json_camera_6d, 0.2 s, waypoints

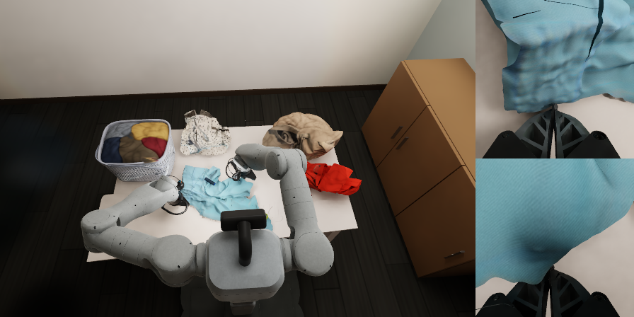R 21 99 1438, -5 42 91, -80 -56 21, 0. L -286 224 1391, 9 38 92, 89 38 -25, 0. Camera 1309, 0 -54 -84
{"right": {"position": [0.021, 0.099, 1.438], "rotation": [-0.601, 0.711, -0.364, -0.797, -0.565, 0.213], "gripper": 0.000}, "left": {"position": [-0.286, 0.224, 1.391], "rotation": [0.445, -0.842, 0.303, 0.891, 0.382, -0.247], "gripper": 0.000}}

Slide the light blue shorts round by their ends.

{"right": {"position": [0.030, 0.098, 1.439], "rotation": [-0.622, 0.698, -0.356, -0.781, -0.582, 0.225], "gripper": 0.000}, "left": {"position": [-0.282, 0.211, 1.399], "rotation": [0.477, -0.831, 0.288, 0.874, 0.412, -0.258], "gripper": 0.000}}
